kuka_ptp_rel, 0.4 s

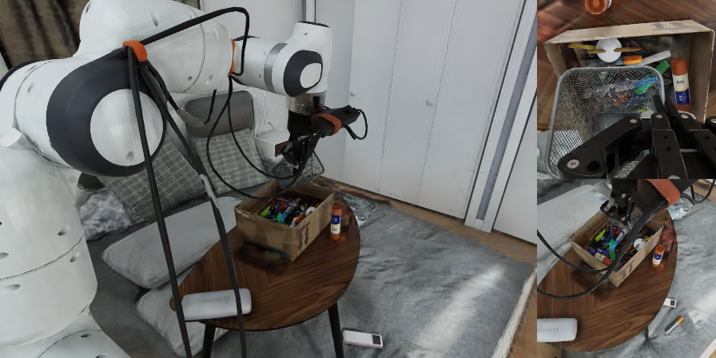R joints 0 2 -1 -99 8 106 -86, 598 22 226, 3 13 -99, -99 10 -2, 5. Camera -38 -365 586, 71 54 -46, 59 -81 -5

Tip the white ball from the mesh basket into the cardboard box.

PTP_REL {A1 1.65, A2 -4.07, A3 3.83, A4 -5.97, A5 -24.08, A6 -5.02, A7 14.25}
GRIP(0.0)
